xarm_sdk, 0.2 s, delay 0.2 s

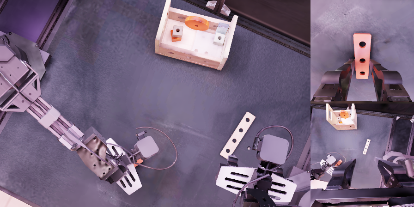R 15 -215 299, 49 17 -85, 21 -97 -7, 57. L -108 41 17, 14 -12 -98, 52 85 -3, 29. Camera -109 -52 1212, 16 8 -98, 43 -91 0
right.set_servo_cartesian([15.2, -214.6, 299.1, -175.5, -31.1, 10.0])
right.set_gripper_position(850)
left.set_servo_cartesian([-107.9, 41.0, 16.9, -178.2, 10.2, 149.0])
left.set_gripper_position(423)

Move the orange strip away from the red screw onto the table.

right.set_servo_cartesian([15.2, -214.6, 299.0, -175.5, -31.1, 10.0])
left.set_servo_cartesian([-108.4, 41.5, 16.9, -178.3, 10.2, 149.0])
left.set_gripper_position(299)
